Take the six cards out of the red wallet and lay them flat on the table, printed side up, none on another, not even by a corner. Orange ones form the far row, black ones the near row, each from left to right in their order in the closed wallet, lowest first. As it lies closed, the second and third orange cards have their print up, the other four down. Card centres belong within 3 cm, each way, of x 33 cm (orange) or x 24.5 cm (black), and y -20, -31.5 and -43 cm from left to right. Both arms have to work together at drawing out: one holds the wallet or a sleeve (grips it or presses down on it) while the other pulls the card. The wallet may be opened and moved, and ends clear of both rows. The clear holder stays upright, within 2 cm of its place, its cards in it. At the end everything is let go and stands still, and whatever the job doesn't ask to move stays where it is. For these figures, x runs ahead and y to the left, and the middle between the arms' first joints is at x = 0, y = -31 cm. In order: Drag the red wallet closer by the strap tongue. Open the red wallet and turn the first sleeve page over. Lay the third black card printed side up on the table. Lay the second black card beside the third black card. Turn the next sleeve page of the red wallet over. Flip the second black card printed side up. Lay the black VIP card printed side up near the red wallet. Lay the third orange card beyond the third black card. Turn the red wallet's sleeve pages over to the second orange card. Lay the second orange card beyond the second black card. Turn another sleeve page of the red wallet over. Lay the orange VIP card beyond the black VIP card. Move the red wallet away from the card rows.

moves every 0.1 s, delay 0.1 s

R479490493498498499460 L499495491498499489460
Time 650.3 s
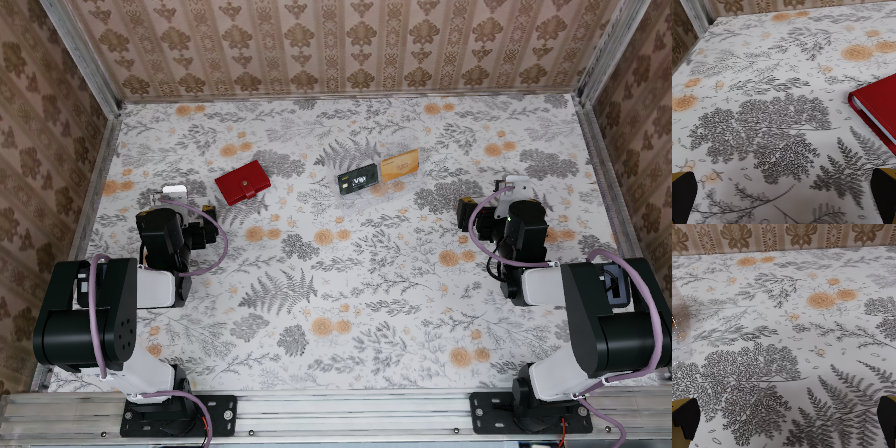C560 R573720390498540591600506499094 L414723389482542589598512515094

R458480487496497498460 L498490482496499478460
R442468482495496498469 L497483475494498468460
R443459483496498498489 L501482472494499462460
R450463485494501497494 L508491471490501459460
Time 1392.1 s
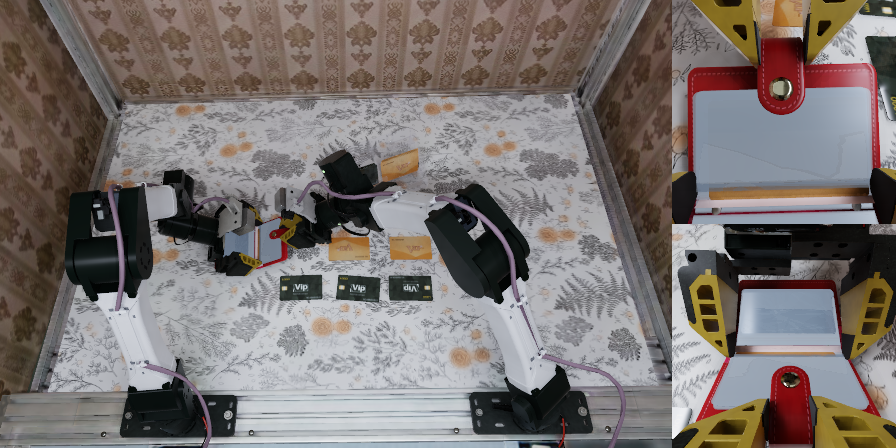C560 R467726376415552494494501600021 L455735376582557504506498400092

R501503501 L501502495498501500495
R501503501 L500502495498501500495
R501503501 L500501495497501500495
R501503501 L500501494497500500495
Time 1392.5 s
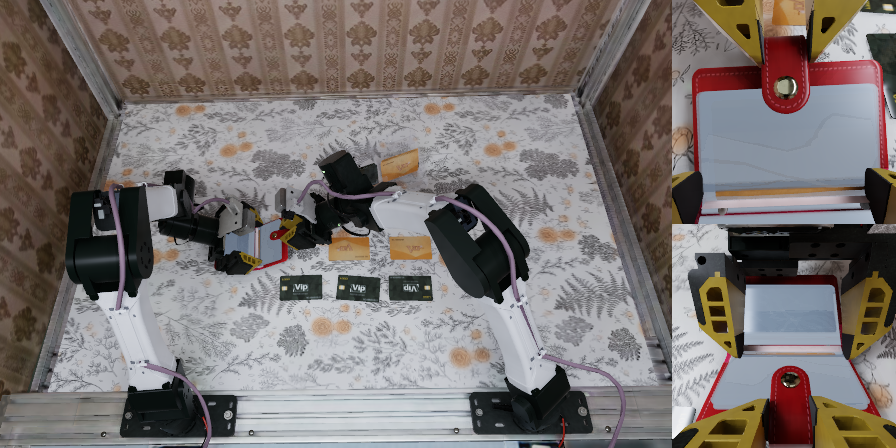C560 R467727376415552493494503600021 L455736376582557504505499400086

R501503501 L500501494497500500495
R501502502 L500501493496500500495
R501502502 L500501493496500500495
R501503502 L500501492496500500495
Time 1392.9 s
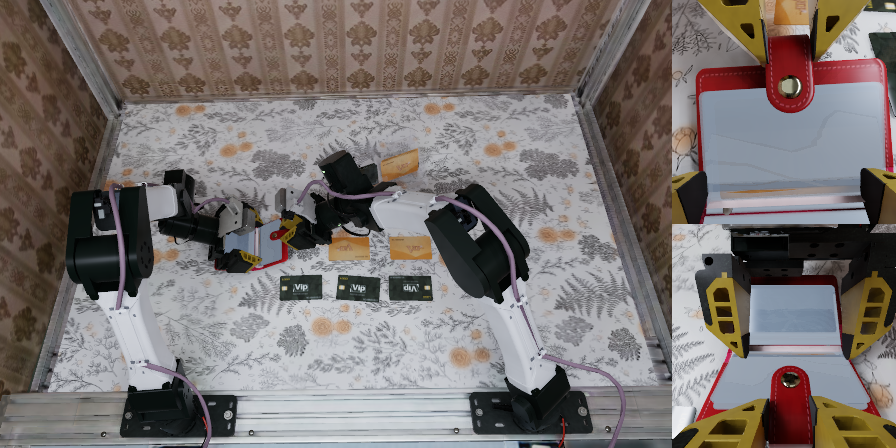C560 R467727375415552493493503600021 L455736376582557504505500400081

R501503502 L501501492496500500500
R501503502 L501501492496500500500
R501503502 L501501491495500500500
R500503502 L500501491495500500500
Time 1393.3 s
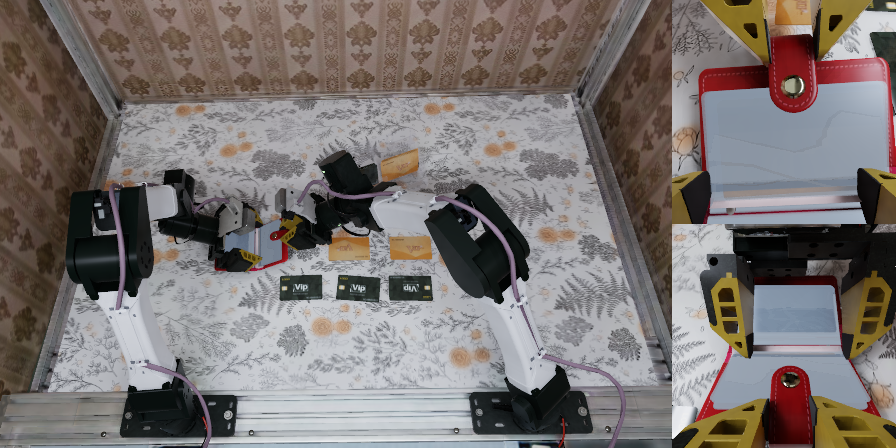C560 R467726375415552493493503600021 L455736376582557504505500400078

R501503502 L501501491495500500500
R501503502 L501501491495500500500
R500503502 L501501491495500500500
R500503502 L501501491495500500500
R501503502 L501501491495500500500
R501503502 L500501492495500500500
R500503502 L500501492495500500500
R501503502 L500501492496500500500
R501503502 L500501492496500500500
R501503502 L501501492496500500500
R501503502 L501501492495500500500
R501503502 L501501492496500500500
R500503502 L500501492496500500500
R500503502 L500500492495500500500
R500502502 L500499492495500500500
R501503502 L500497492496500500500
R501503502 L499496491495500500500
R500502502 L499495491495500500500
R500502502 L499494492496500500500
R500503502 L499493491496500500500
R501502502 L498492491496500500500
R501502502 L498491491496500500500
R500503502 L498490491496500500500
R500503502 L498490492496500500500
R500502503 L498490492496500500500
R500502503 L498490492496500500500
R500502503 L498490493497500500500
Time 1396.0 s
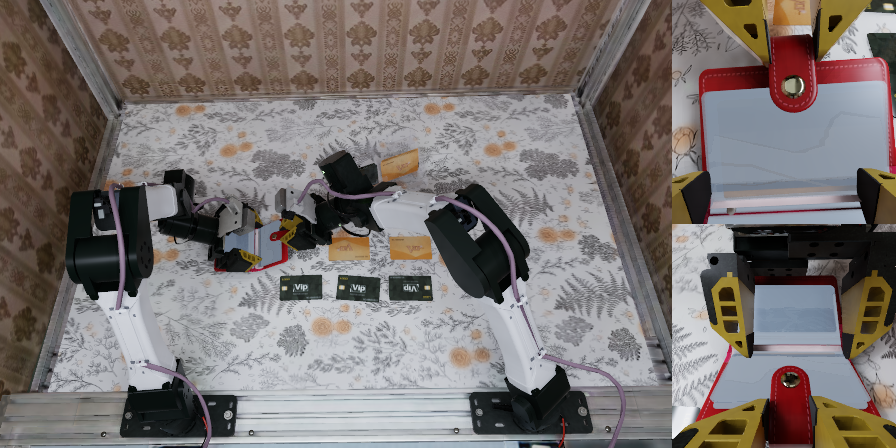C560 R467726375415552492493504600021 L455736376582557504505499400078

R500502503 L498490493497500500500
R500502504 L498491494
R500502504 L498490494
R500502504 L498490494
R500502504 L498490494
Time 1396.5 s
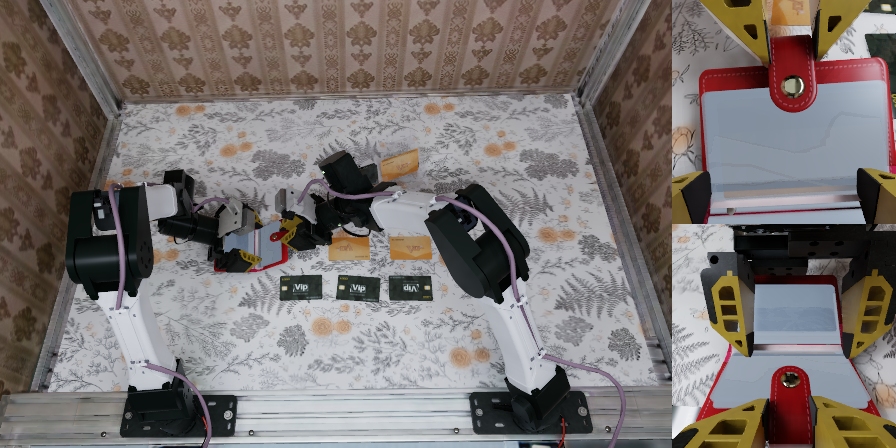C560 R467727375415552492493505600021 L455735376582557503505499400078

R500502504 L498491495
R500502504 L498491495
R500502505503502500490 L498491495
R500502505503502500490 L498491496
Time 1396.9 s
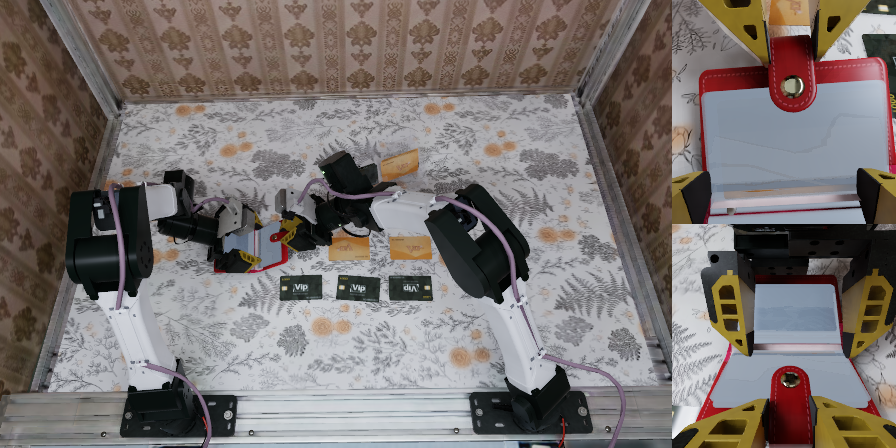C560 R467727374415552491493506600021 L455735375582557502504498400078

R500502505503502500490 L499491496
R500502505503502500490 L499491496
R500502506504502500490 L499491496
R500502506504502500490 L499491496
R500502506504502500490 L499491497
R501502506504502500490 L499491497
R501503506504502500490 L499491498
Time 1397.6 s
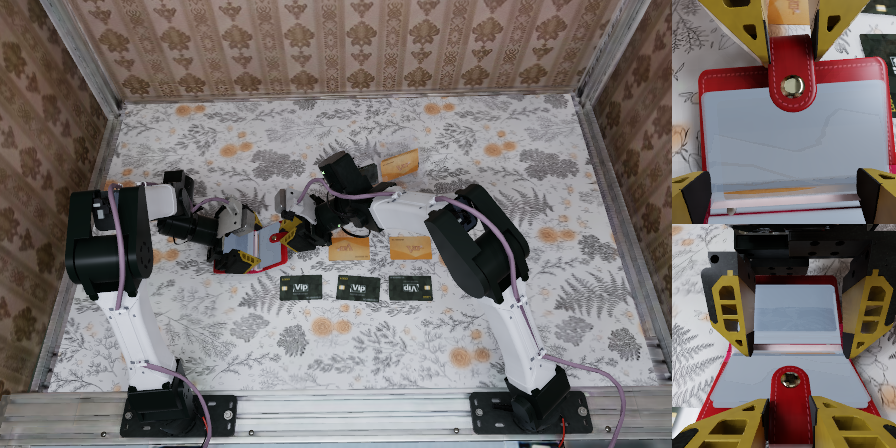C560 R467726374415551490493506600021 L455735375582557502504497400078

R501502506504502500490 L499491498
R501503506504502500490 L499491498
R501503507504502500490 L499491498
R501502507504502500490 L499491498
R501503507505502500490 L500492499
R502503509505502500490 L501492501
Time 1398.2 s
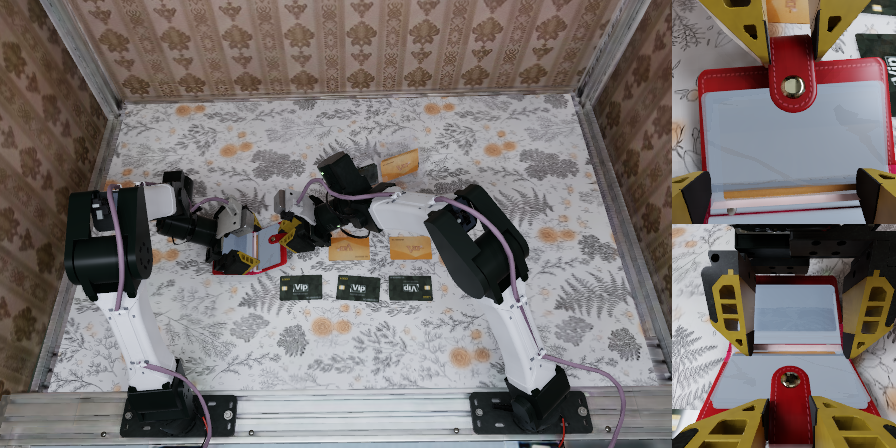C560 R466726373415551489492507599021 L454735374581558501505495400078

R503503510505503499490 L502494502
R503503510505503499490 L502495502
R503503510505503499490 L502495502
R503503510505503499490 L502495502
R503503510505503499490 L502495502
R502503510505503499490 L502495502
R502503510505503499490 L502495502
R502502510505503500490 L502496502
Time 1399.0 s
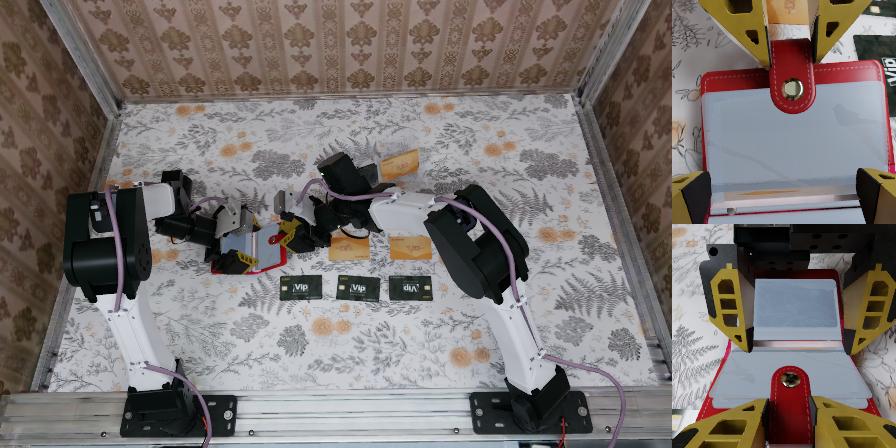C560 R466726373415551489492507599021 L454734374581558501505495400078

R502502509505502500490 L502497502
R502502509505502500490 L502497502
R501500509505502500490 L502497502
R501500509505502500490 L502497502
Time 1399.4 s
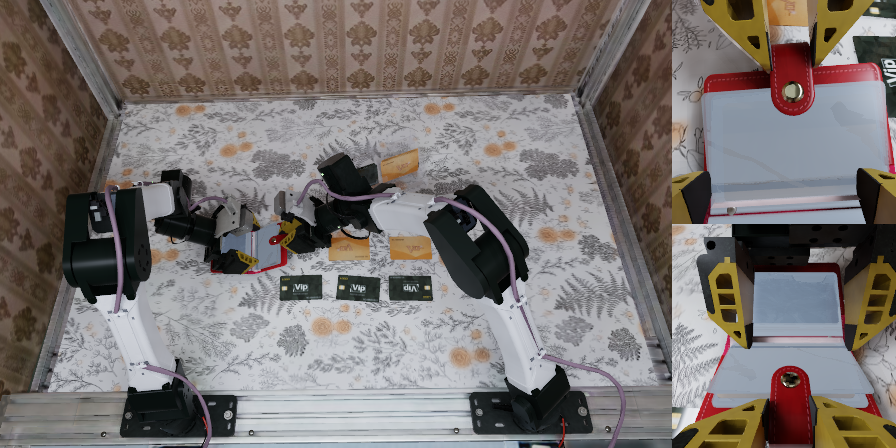C560 R467727373415552490492507599021 L454734374581558501505496400078

R501500509505502500490 L502497502
R501500509505502500490 L502497502
R501500509505502500490 L502498502
R501500509505502500490 L502498501
R501500508504502501490 L502499500
R501499508503502501490 L502499500
R500498508503502501490 L502499500
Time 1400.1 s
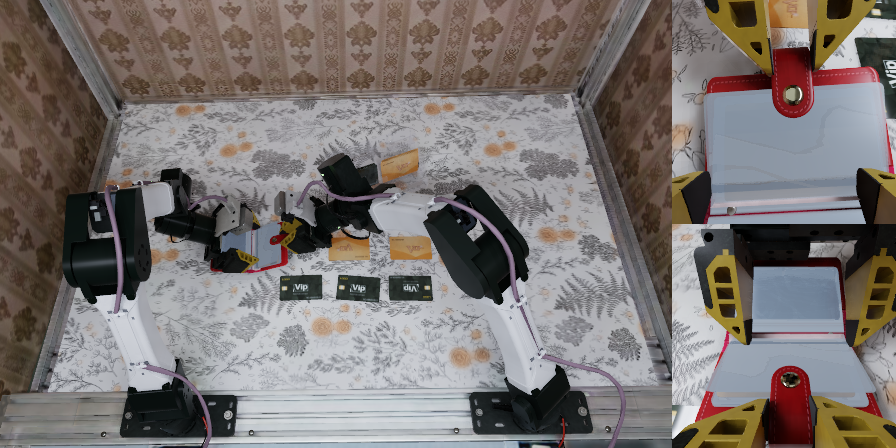C560 R467728373415552491493506600021 L454733374581558502505497400078

R500497508503501501490 L502500500
R500497508503501501490 L502500500
R500497507503501501490 L502500501500500498517
R500497507503501501490 L502501502500500498517
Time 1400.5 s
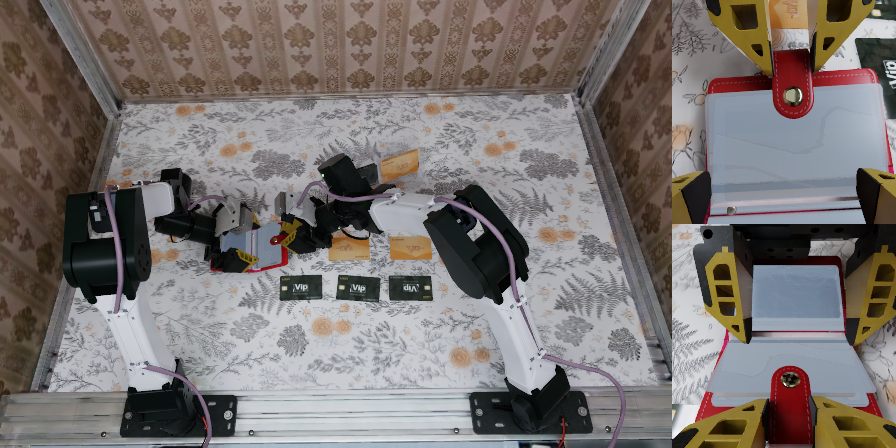C560 R467728374415553491493505600021 L454733374582558502505497400081

R500497506 L501502504500500499510
R500496501 L500504508
R497497488495495502490 L496506517505499502500
R493498478493492503490 L494507522508499502500
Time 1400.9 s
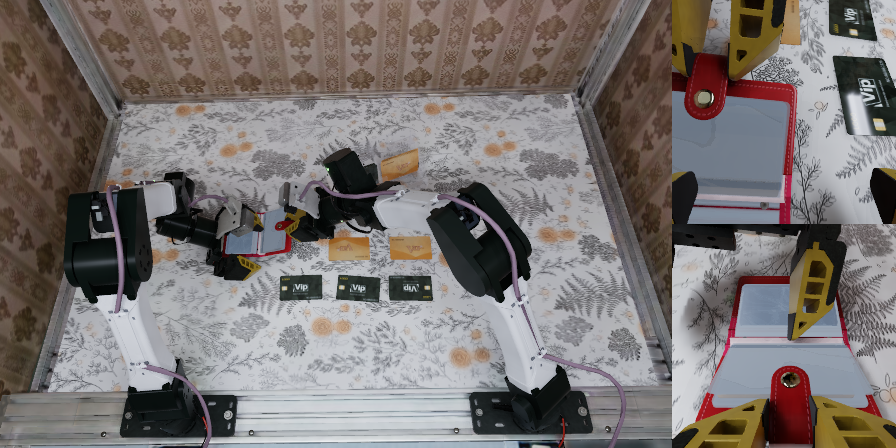C560 R469728382416554504503496600021 L456732371584555497503489401094

R492498475492490503490 L493506524509499503500
R492498473492490503490 L492505524509499503500
R492499473491490502490 L491504523509499503500
R492499472491490502490 L490502523509498503500
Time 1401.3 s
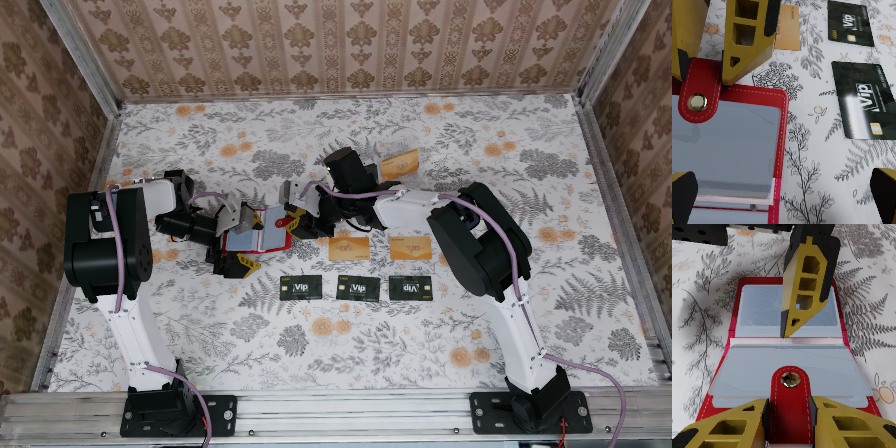C560 R469727383416554506504495600021 L456730371584554496503488401094

R492500472491490502490 L488498522509498503500
R492499472491490502490 L486493521509498503500
R492499472491490503490 L485488521510498504500
R492499472490489503490 L483485521511498504500
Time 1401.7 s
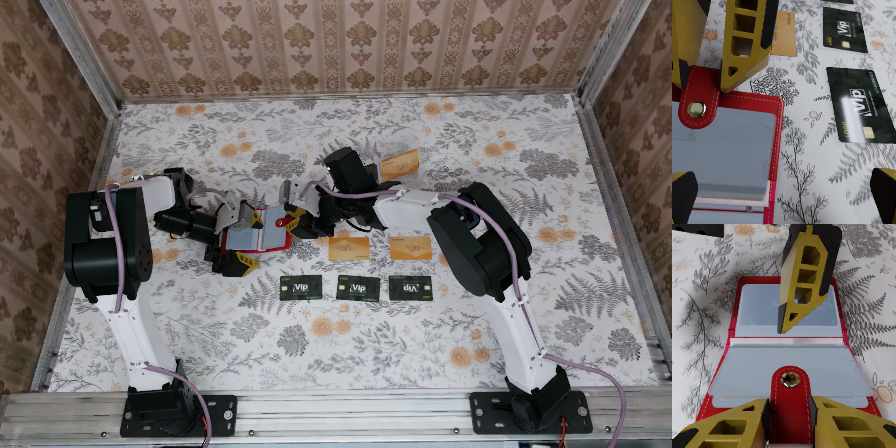C560 R469727383416554507504494600021 L456728371584554494502487401094

R492499471490489503490 L484489521511498504500
R492500471490489502490 L485495521511498504500
R492500471490489502490 L487501521510498504500
R492500471490489502490 L488504521510498504500
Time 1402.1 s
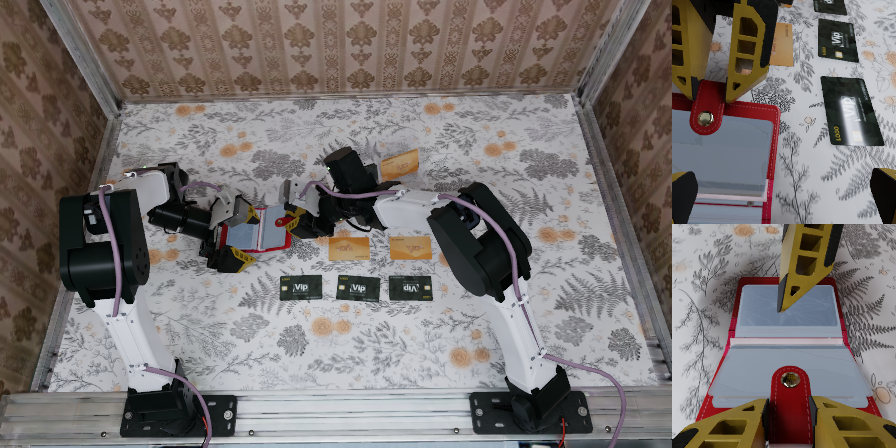C560 R469727383416554507504494600021 L455724371584554494502487401094

R492500471490489502490 L488504523511498504500
R492500471490489502490 L487504524512497504500
R494500473490490502490 L487505524512497504500
R495500474490490502490 L487505524512497504500
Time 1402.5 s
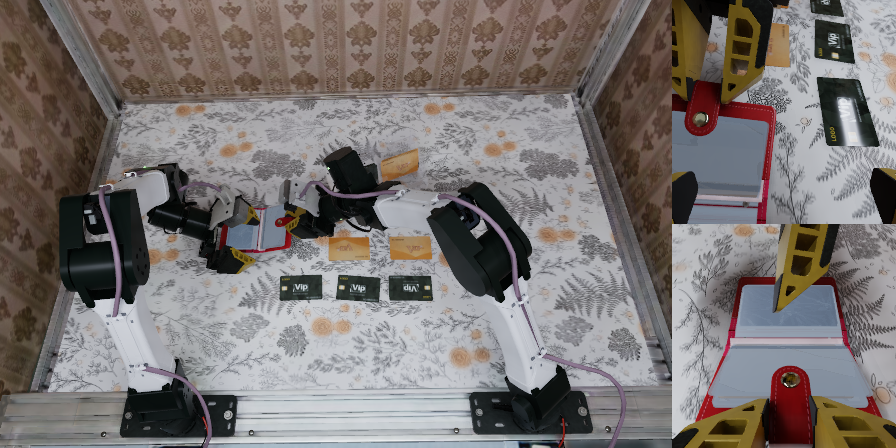C560 R469727383416554506504494600021 L455723370584553494501486401094

R495500476491491502490 L488505524512497504500
R496500477491491502490 L488505524512497504500
R496500478492492502490 L488505524511497504500
R496500478492492502490 L488505524512497504500
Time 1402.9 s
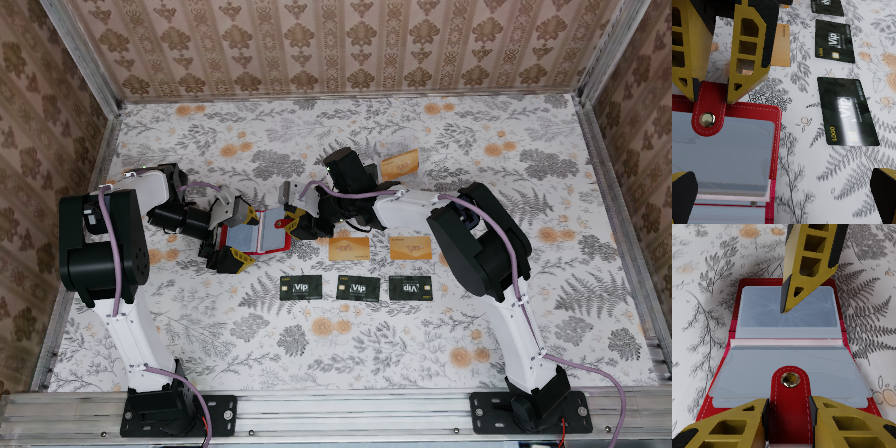C560 R469727382416554505503495600021 L455723370584553494501486401094

R496500478492492502490 L488505524512497504500
R496500479492492502490 L488505524512497504500
R496500478492492502490 L488505524512497504500
R496500478492492502490 L488505524512497504500
R496500478492492502490 L489505523511498504500
R496500478492492502490 L492505522511499504500
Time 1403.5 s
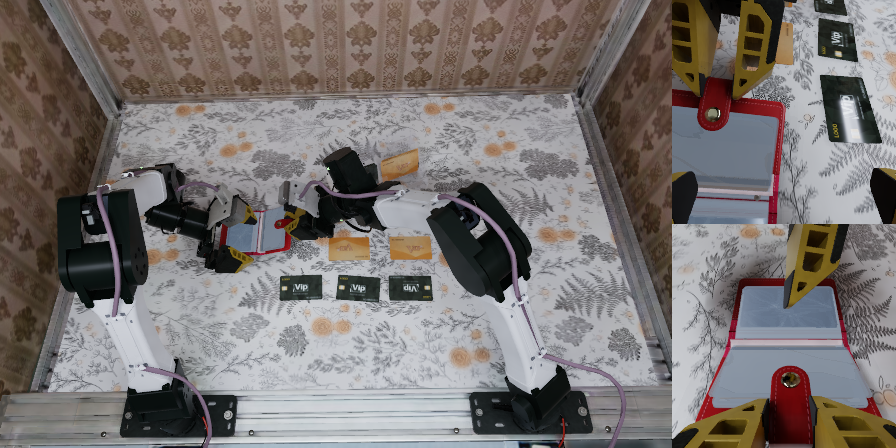C560 R469727382416554505503495600021 L454723371584553495503487401094

R496500478492492502490 L495505519510500504500
R497500480492493502490 L496507515509500504500
R498500485494494501490 L496507515508500504500
R500500490495496501490 L496507514508500504500
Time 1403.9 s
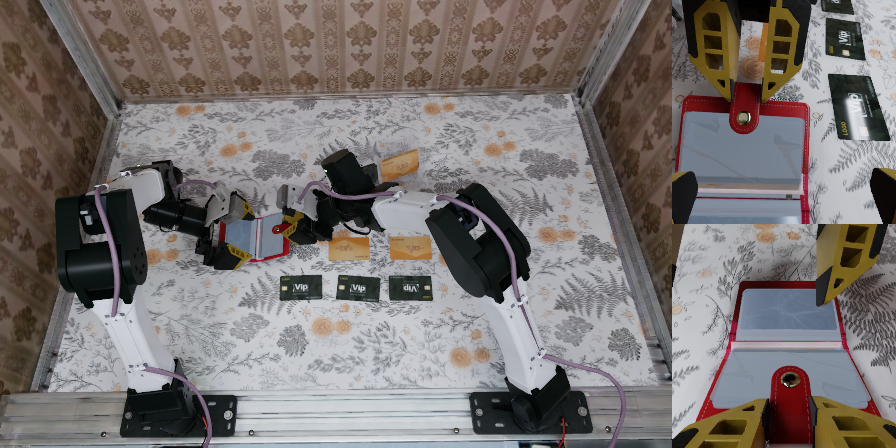C560 R467727379415553499498499600021 L453723373584554497504489401094

R501500494496498501490 L496507514508500504500
R500499496497498501490 L496507514508500504500
R500499496498498501490 L496507514508500504500
R500500496498498501490 L496507514508500504500
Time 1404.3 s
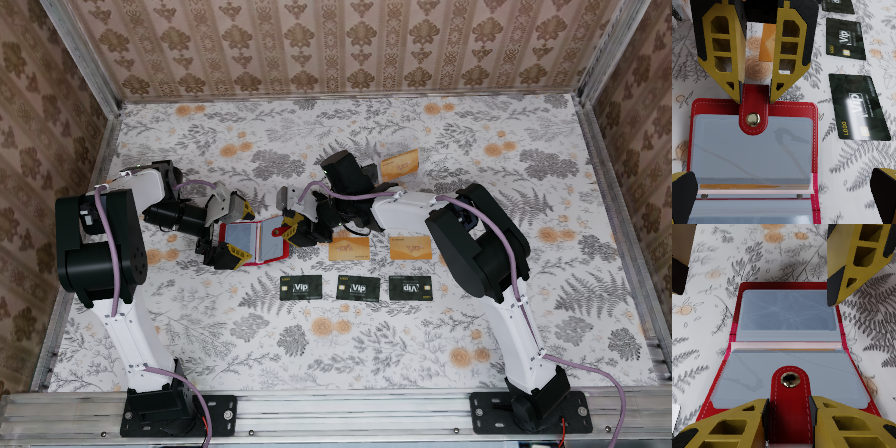C560 R467727378415553497497500600021 L453723373584554497504489401094

R500499496 L496507514508500504500
R500499497 L496507513507500504500
R500499497 L497506510505500503500
R500500496 L497504508504500502500
